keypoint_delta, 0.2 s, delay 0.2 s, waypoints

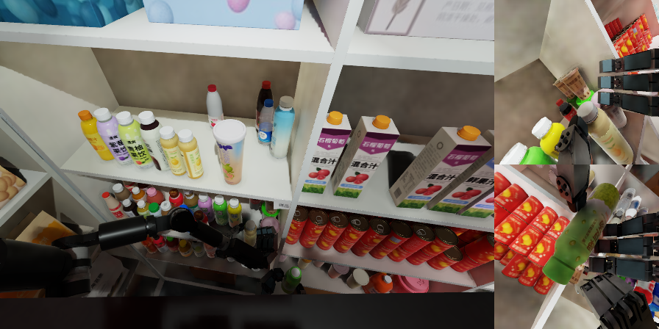R 163 875 215, 49 10 87, 87 6 -50, 27, tips -112 -60 135, -119 -122 126, -81 -124 123, -49 -130 117. L 17 780 379, 21 5 98, 98 4 -21, 52, tips -110 62 133, -115 121 137, -91 141 134, -67 158 125. Base. Camera 951, 0 74 68, 100 0 0

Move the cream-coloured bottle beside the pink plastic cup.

R500500501503500497496500501t501500500i500500501m500499501r500501500 L500499498495499502503500500i500500500m500500500r500500500 B500500501
